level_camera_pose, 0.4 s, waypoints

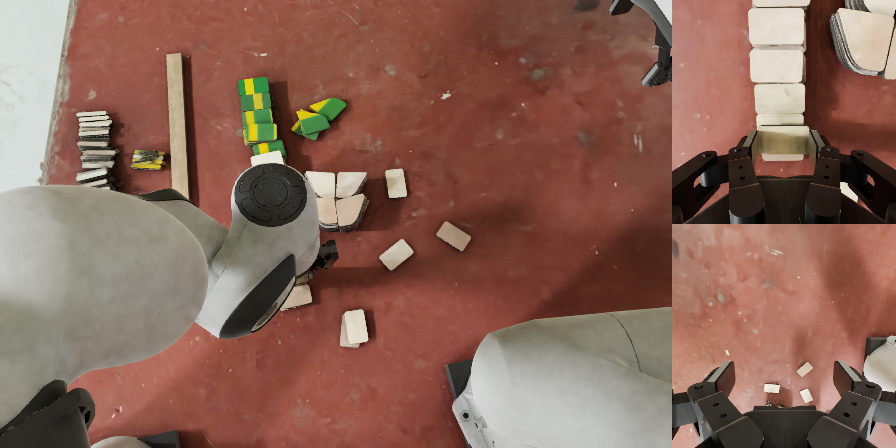R 323 609 401, 1 100 -2, 23 -2 -97, 85. L -65 910 219, -1 100 0, 98 1 21, 44. Camera 966, 0 95 31, 100 0 0
R581652350501600498523498403085 L484727305499600500598501521044

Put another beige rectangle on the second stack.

R581652350501600498523497403085 L483728305499600500597501522004
